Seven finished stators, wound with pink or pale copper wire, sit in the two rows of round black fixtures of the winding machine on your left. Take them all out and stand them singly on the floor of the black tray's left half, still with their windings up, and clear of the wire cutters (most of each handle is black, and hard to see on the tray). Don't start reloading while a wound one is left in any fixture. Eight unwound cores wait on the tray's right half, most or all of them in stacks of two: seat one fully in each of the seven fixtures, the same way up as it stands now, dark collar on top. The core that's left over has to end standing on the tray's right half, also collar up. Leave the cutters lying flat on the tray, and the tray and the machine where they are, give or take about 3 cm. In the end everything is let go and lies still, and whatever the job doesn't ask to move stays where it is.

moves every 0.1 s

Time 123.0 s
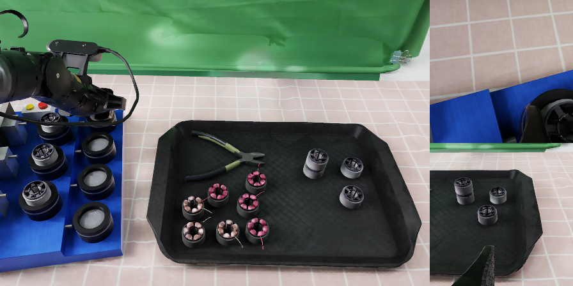C547 R581597292497531595600499503100 L448614378508581558599501485042

L500493499500500500509
L500485499
L512472497500503499500
L523459495501507499500
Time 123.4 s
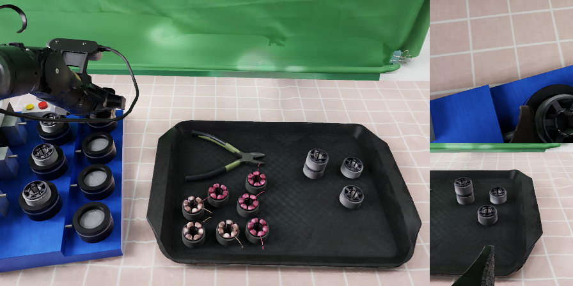C547 R581597292497531595600499503100 L449612378508583556599501484046

L549461490502512499500
L570471484502515499500
L583482480502516499500
L585487478501516499500
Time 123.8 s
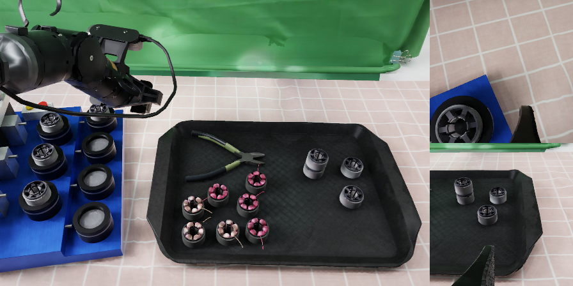C547 R581597292497531595600499503100 L471605373517583554595501468046

L583488479501516499500
L582489480501516499500
L582494479501516500500
L582499478500516500500
